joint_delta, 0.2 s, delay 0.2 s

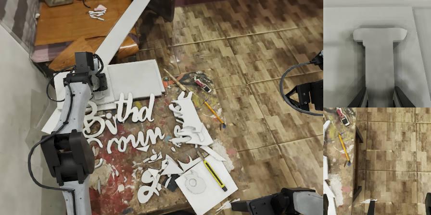R joints -13 76 99 -85 -7 -12, 269 -354 322, 49 1 -87, 1 -100 0, 98. L joints -8 149 133 -44 -3 -3, 618 239 47, 51 -2 -86, -6 -100 -2, 28. Camera 96 83 803, 42 -10 -90, -23 -97 0

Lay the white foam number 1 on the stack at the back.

L500500503500500500492
